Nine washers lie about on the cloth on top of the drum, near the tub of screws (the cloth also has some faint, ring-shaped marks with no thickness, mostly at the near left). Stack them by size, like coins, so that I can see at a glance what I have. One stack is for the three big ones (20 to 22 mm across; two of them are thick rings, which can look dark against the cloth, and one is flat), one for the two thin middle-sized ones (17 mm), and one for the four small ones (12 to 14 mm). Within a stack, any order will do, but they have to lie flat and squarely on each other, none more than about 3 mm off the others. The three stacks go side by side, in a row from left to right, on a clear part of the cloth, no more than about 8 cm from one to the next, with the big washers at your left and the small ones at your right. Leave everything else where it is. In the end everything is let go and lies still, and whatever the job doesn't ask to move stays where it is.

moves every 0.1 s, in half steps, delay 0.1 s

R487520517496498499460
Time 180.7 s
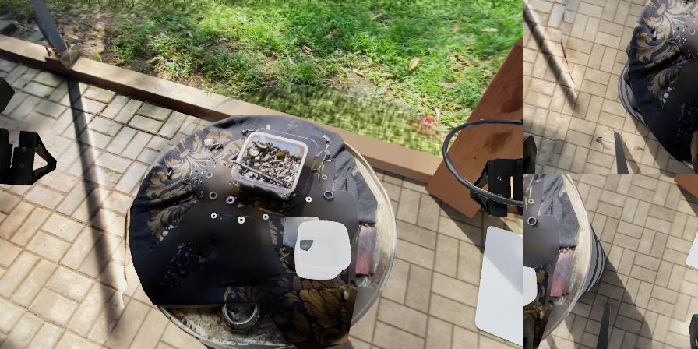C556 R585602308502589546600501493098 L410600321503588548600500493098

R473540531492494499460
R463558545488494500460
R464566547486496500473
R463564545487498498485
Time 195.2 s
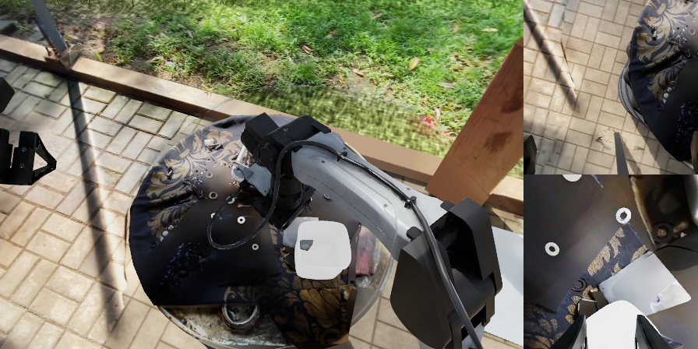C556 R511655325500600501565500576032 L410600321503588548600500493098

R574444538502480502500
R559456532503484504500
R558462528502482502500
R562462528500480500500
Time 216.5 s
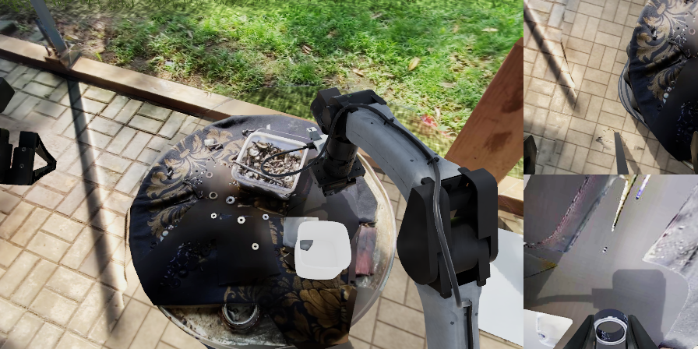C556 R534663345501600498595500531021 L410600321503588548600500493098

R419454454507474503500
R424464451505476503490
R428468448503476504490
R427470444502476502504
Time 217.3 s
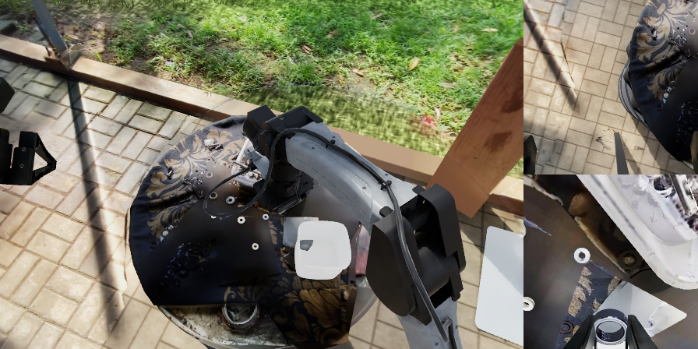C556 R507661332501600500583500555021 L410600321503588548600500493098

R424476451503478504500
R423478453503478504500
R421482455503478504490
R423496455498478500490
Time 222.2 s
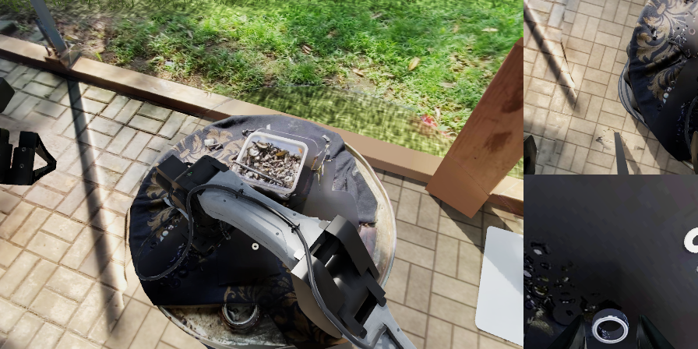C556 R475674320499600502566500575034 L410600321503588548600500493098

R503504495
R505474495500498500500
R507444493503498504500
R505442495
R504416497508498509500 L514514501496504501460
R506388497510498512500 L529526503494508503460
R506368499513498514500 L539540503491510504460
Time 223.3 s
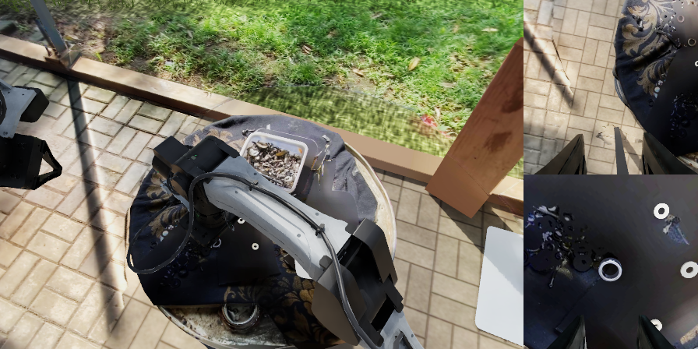C556 R478656318495600505565500576034 L419607322507590543598501483037

R552426497509512506500 L537548504489506506500
R565442501507518505500 L536550506487504506500
R581460500507522503500 L542556507487506508500
R599462497508526501500 L554568507485510509500
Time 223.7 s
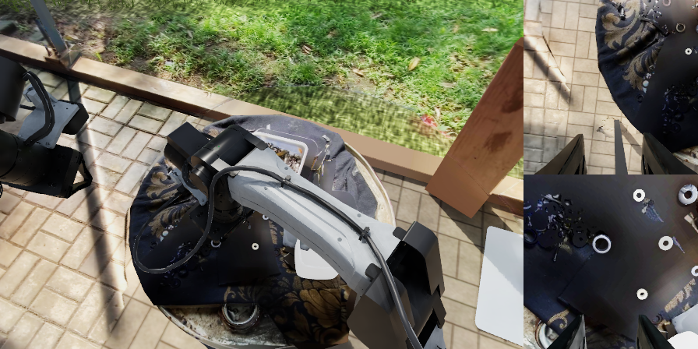C556 R485647316491599509569500572034 L428614323508592537597502475037

R579458500509522503500 L537556504487506506500
R579454500511522502500 L535552504487504506500
R585460499511524502500 L542554507487508508500
R601462496508528501500 L556566506485512509500
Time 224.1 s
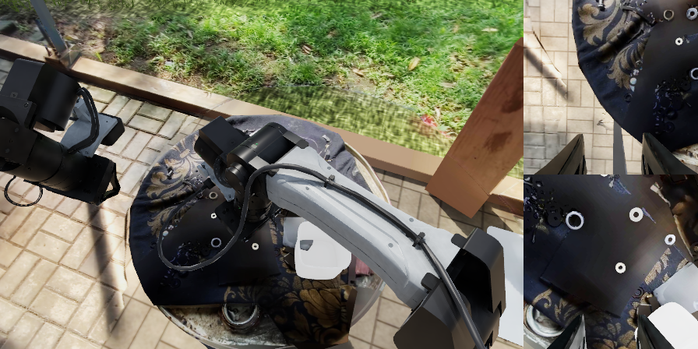C556 R496642316490599513575499566034 L436622324508595531595503468037

R581466500509524503500 L539556503487506508500
R579464498511522502500 L537554502487506508500
R584468493510522500500 L541556505487508508500
R598466493508526501500 L554568505485512509500
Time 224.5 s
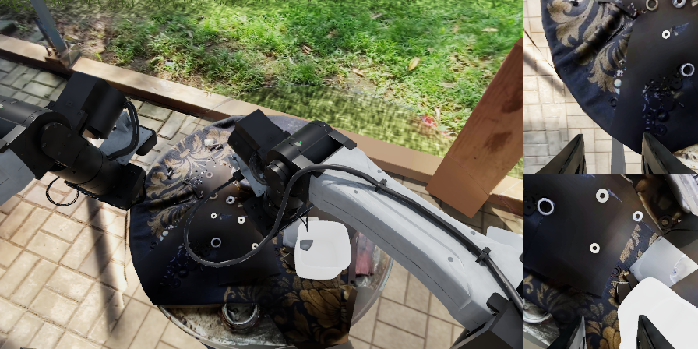C556 R507638315490598517581498558034 L444630325507597525592503461037

R579468498508522501500 L539556501487508508500
R579468496511522502526 L538554499487508508500
R585474489508522501526 L545556502487510508500
R599470488508526501512 L556566504485512509500
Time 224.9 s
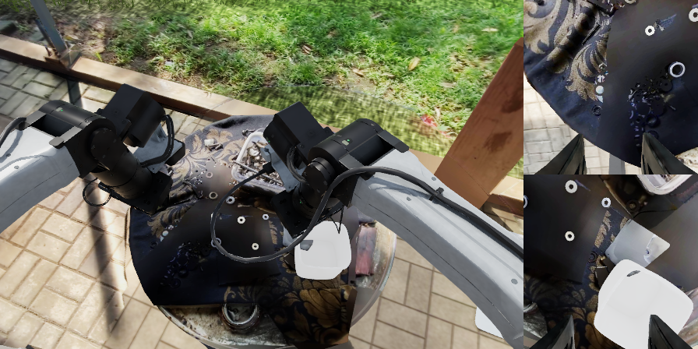C556 R518633315490597521587498550059 L452639325506598517589503454037

R578472492508522501500 L541550505489508506500
R577474488508522501500 L544542508493508505500
R584478483506522499500 L553540513494510503500
R598474482506526499500 L568550514491514504500
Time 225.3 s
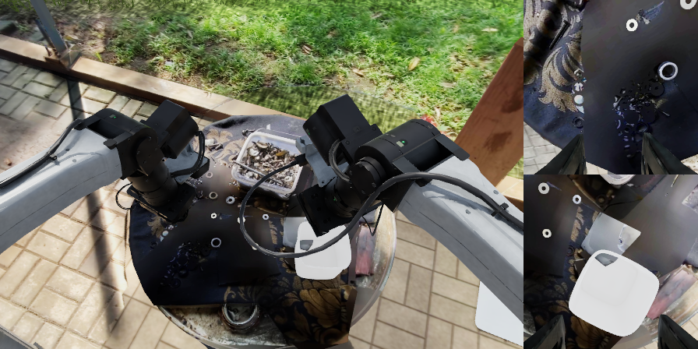C556 R529628315491596527591497541059 L459648325502600509585503448037

R578478484506520499500 L551540511492510503500
R576478482506518499500 L551538511492510503500
R584482481504520497500 L557540514492512501500
R596478479504522499500 L568550514490516502500
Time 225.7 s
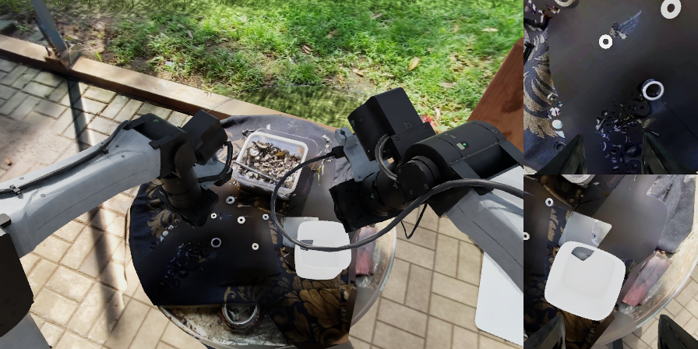C556 R540623315493595532595498530059 L467655327499600504582503442037

R574482481504516499500 L552542505490512502500
R569482478504514499500 L545534510494510499500
R575484476502514500500 L542526519498508498500
R581480477502516502500 L545528523498508498500
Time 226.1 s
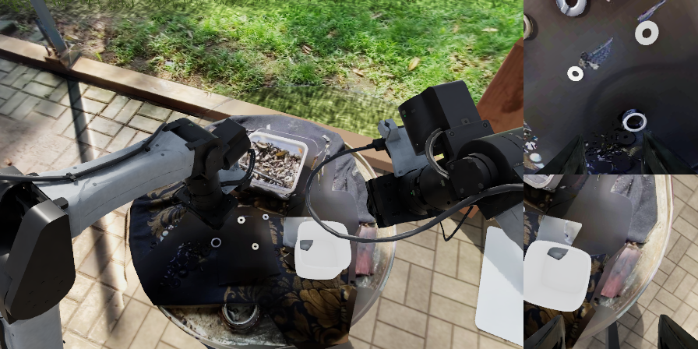C556 R553618314496593536598497519059 L474662329498600500579501438037

R563482479504512501500 L537528516498508498500
R549484479504508501500 L528522511498506498500
R541484480502506502500 L524516510
R539486481502506502500 L522512510
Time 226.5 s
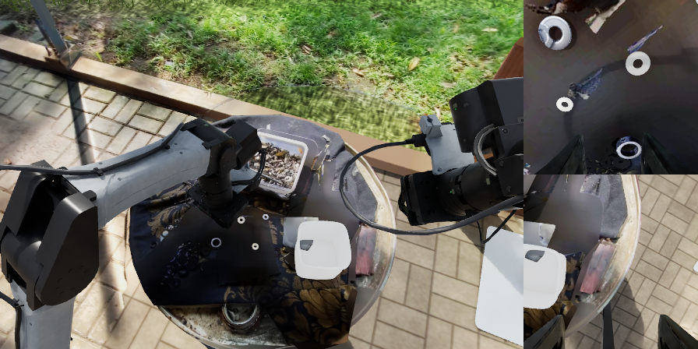C556 R562616312499593537599496511059 L477665330497600498578501437037

R534484484505504503500 L520512509
R526482487507504503500 L519512507
R522482486507502503500 L519510507
R516484487 L517510505
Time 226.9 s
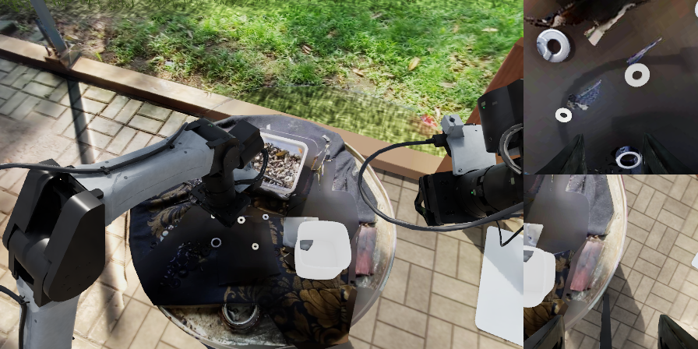C556 R567615312500592538600497508059 L478666331497600498577501437037

R512486488 L519512507
R506486489 L520516509
R504486489 L522520508
R504486489 L519518505
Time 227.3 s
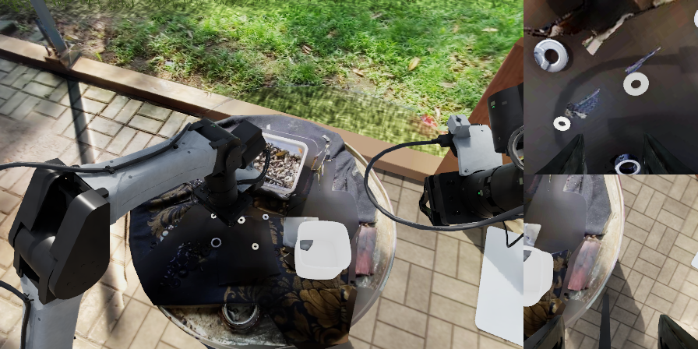C556 R568615311500592538600497508059 L479668332498600499577501437037

R504486489 L517512503
R504486489 L515506503
R503488491 L515506503
R501494496 L515506503
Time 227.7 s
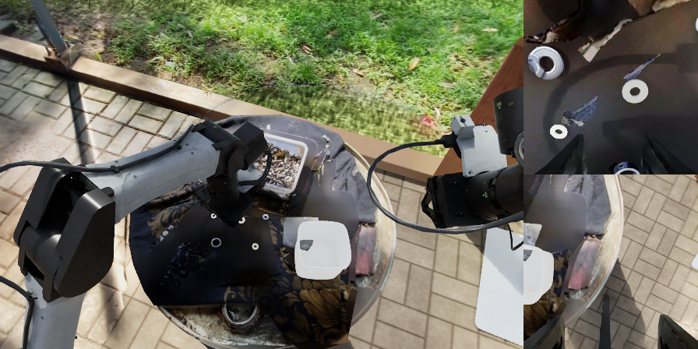C556 R568613310499592540600497508059 L480669332498600499577501436037

L514506501
L513506502
L513506502
L513506502
L513506502
L513506502
L513506502
L511506502
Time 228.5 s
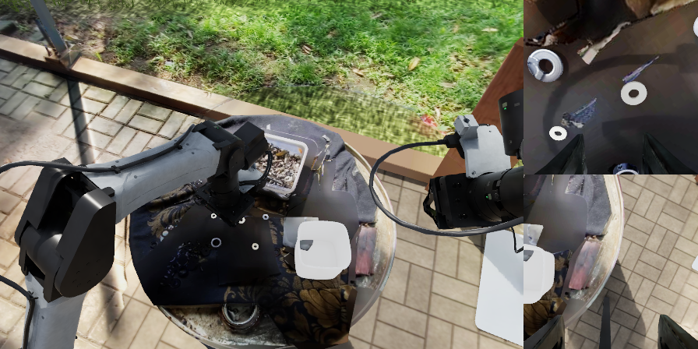C556 R568613310499592540600498508059 L480669333498600499577501436037

L508504501
L504502501
hold
hold
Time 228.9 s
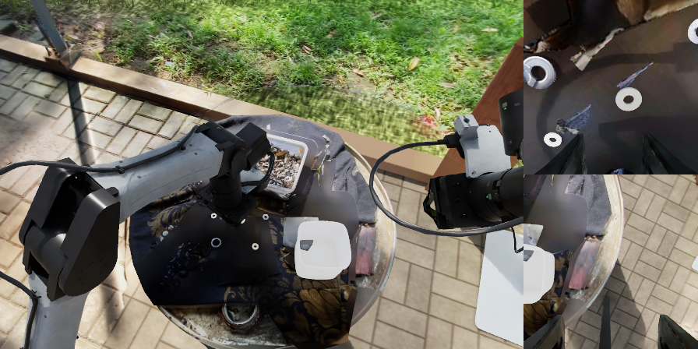C556 R568613310499592540600498508059 L481669332498600498577500436037

L507504503
L511508502500502500500
L510508500
L510510500
L511510502
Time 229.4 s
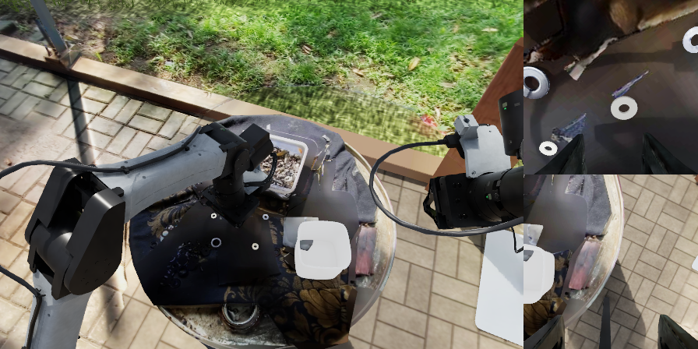C556 R568613310499592540600498508059 L483671333498600498576500435037

L509508503
L508510501
L510510500
L508508501
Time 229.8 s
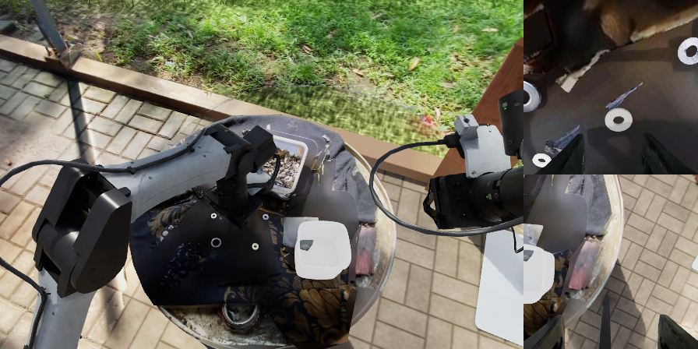C556 R568613310499592540600498508059 L484672333498600498575500434037

L508510501
L511510502
L509508503
L504508499500498502500
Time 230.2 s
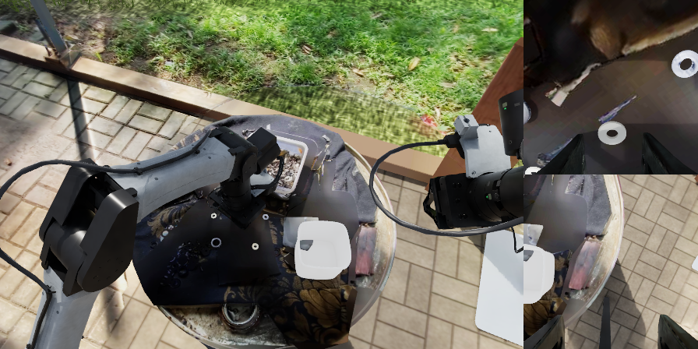C556 R568613310499592540600498508059 L486674333498600498575500434037

L502508500
L500510498498498502500
L498514498
L500500500500500500500
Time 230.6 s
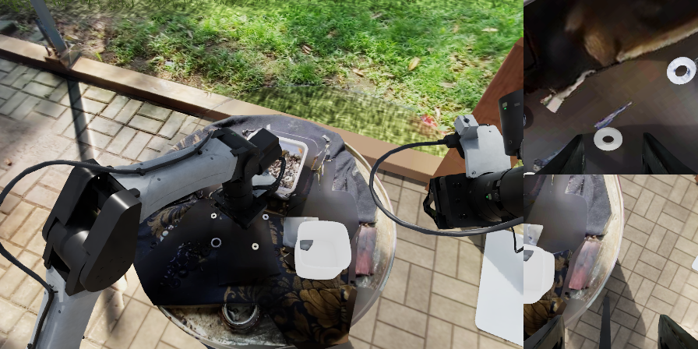C556 R568613310499592540600498508059 L486674334499600499575500434037

hold
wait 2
L500502500500500500489
L500502502500500500489
L500502502500500500479
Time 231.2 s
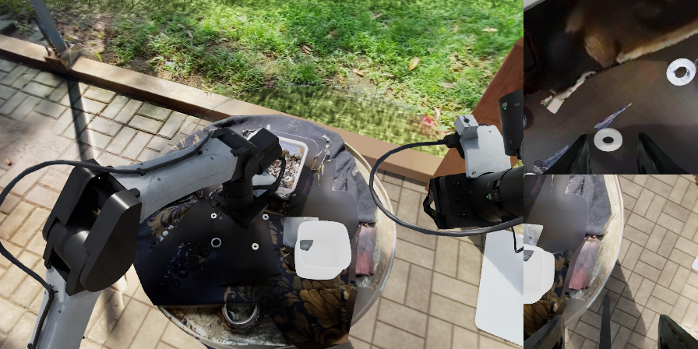C556 R568613310499592540600498508059 L487674334499600499575500434027

L500502500500500500484
L500502500500500500492
L500502500498500500495
L500504498498500500495
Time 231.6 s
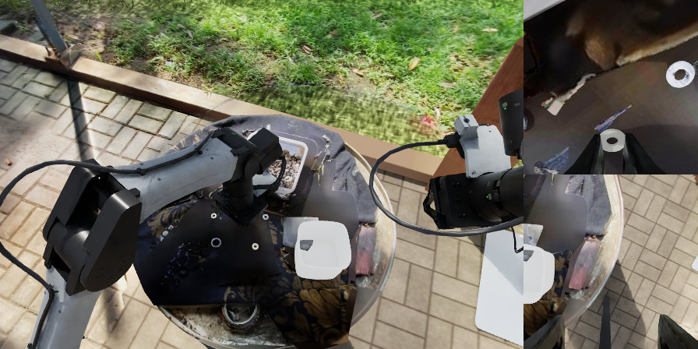C556 R568613310499592540600498508059 L487674334499600499575500434016

L498502498498500502495
L495472495498500502505
L493440493
L478422469
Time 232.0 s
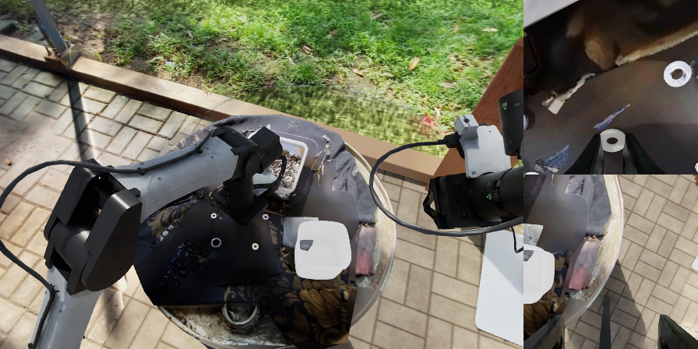C556 R568613310499592540600498508059 L486671333497600497575500434016

L464414447504502497500
L450430426506504497500
L447452420506504497500
L445482420
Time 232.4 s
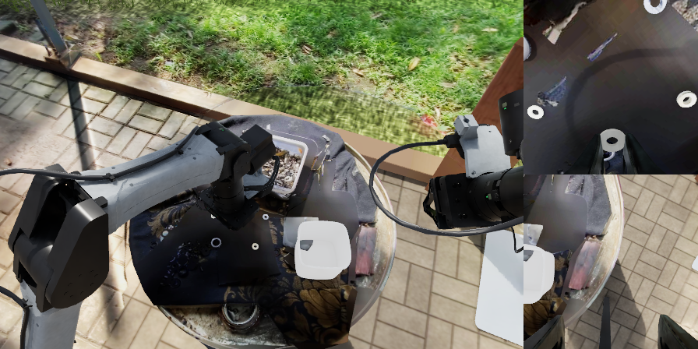C556 R568613310499592540600498508059 L481663324499600498574500432016

L457496443
L481510463500502500500
L504520479504504497500
L503516481
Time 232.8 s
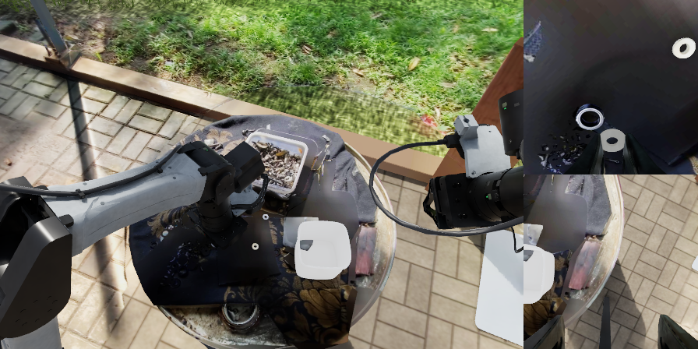C556 R568613310499592540600498508059 L478666318499600499572500431016

L504516487
L506518497498502502500
L508522501
L506520501
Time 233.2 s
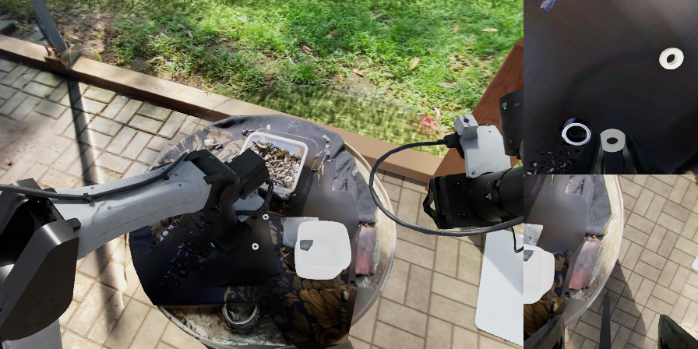C556 R568613310499592540600498508059 L480669317499600499571500429016

L509512505
L512506508
L514508508
L511512506
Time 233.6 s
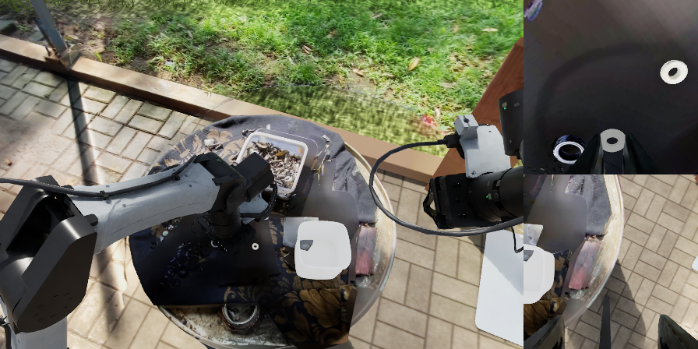C556 R568613310499592540600498508059 L482671318499600499570500429016

L509512506
L509512506
L507508505
L505504503
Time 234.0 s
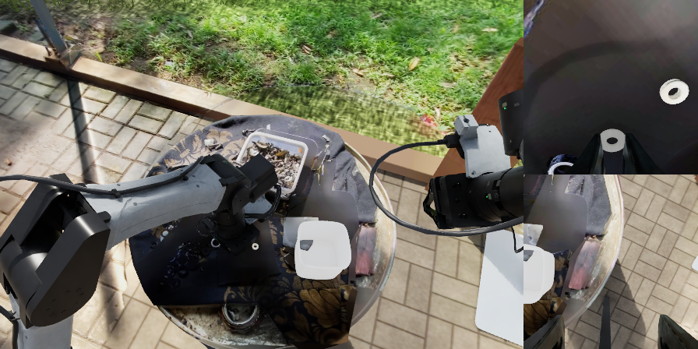C556 R568613310499592540600498508059 L483673319498600498570500428016

hold
hold
hold
hold
L500498500502500500516
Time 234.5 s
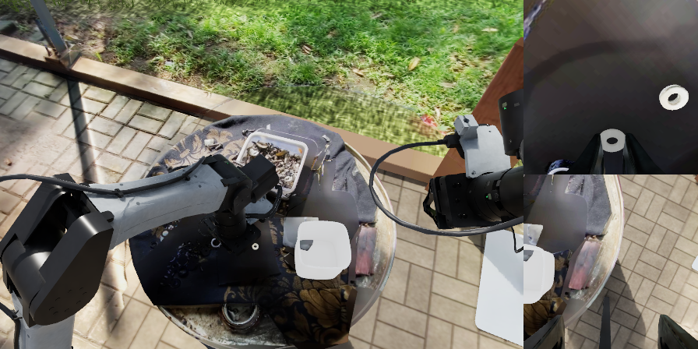C556 R568613310499592540600498508059 L484673319498600498570500429016

L500498500500500500516
L498500498500500500509
L498500498
hold
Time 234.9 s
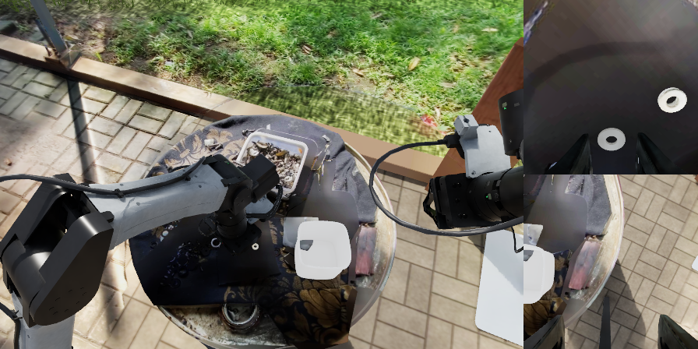C556 R568613310499592540600498508059 L484673319499600499570500429030

hold
L495472497
L493444495
L483418517502494500506
L475400541505490495506
L467420567509484492500
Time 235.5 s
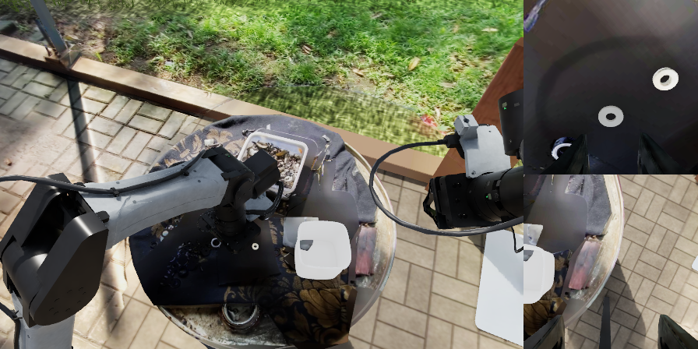C556 R568613310499592540600498508059 L483667319496600496571500429036

L454446583511480492500
L451470578507480495500
L450486572504482499500
L450500572502484502500
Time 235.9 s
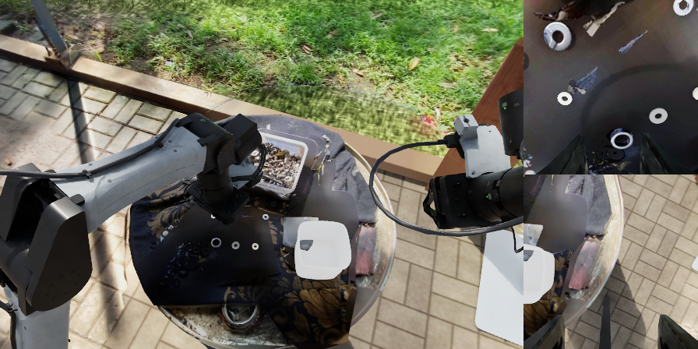C556 R568613310499592540600498508059 L477660333501600501580500440036

L448512570498484502500
L446514571498484502500
L446510575498482502500
L450508572500484502500
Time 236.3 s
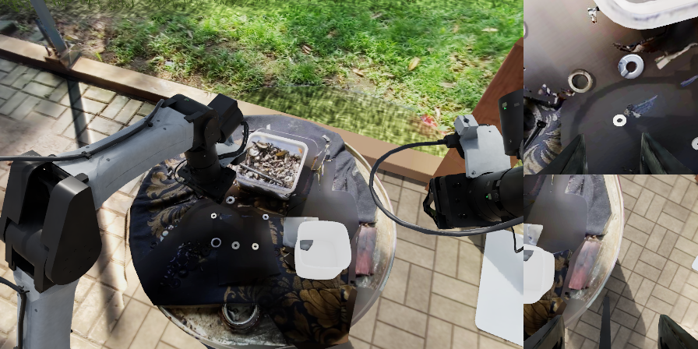C556 R568613310499592540600498508059 L470662345501600501586500449036

L450510572500484502500
L447510568500484502500
L450510564498484502500
L459506544498488502500
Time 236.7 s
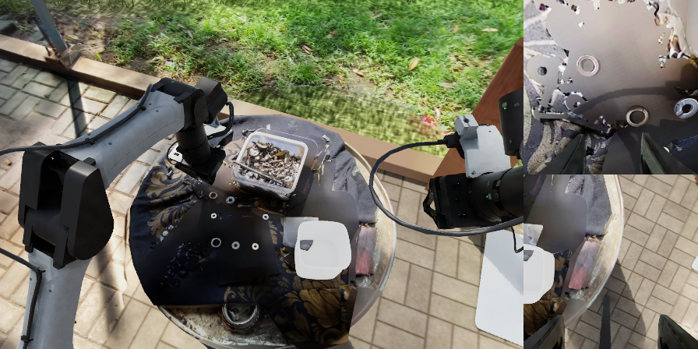C556 R568613310499592540600498508059 L464663357501600502591500458036

L481516532498494502500
L498520523
L504526520
L497520509
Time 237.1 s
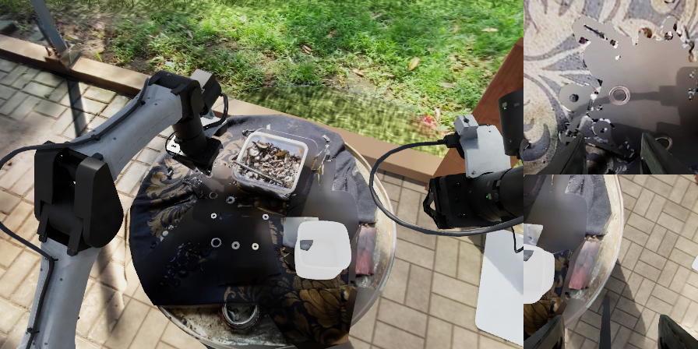C556 R568613310499592540600498508059 L463666363501600503592500460036

L496516503
L500512500498500502500
L502512500
L504514499
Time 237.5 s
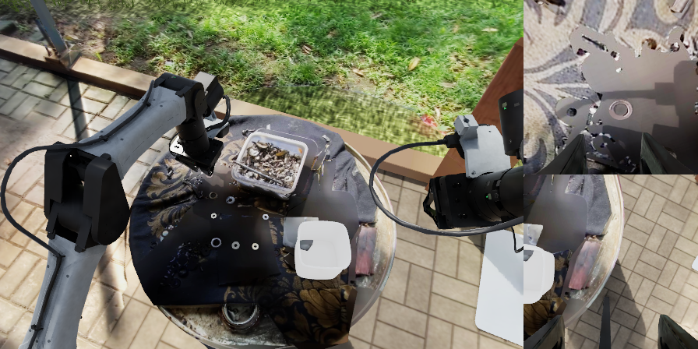C556 R568613310499592540600498508059 L463668364501600502592500460036

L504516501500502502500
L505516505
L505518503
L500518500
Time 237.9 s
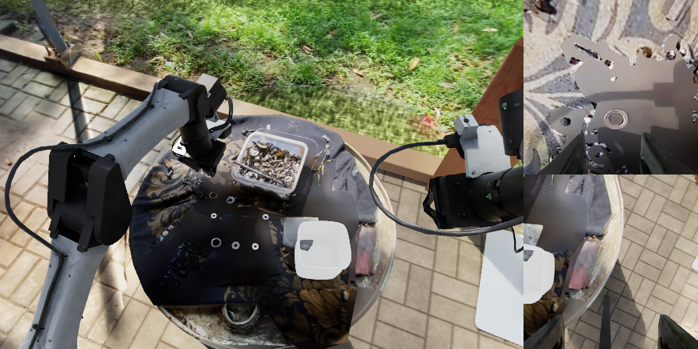C556 R568613310499592540600498508059 L465670364501600503591500459036

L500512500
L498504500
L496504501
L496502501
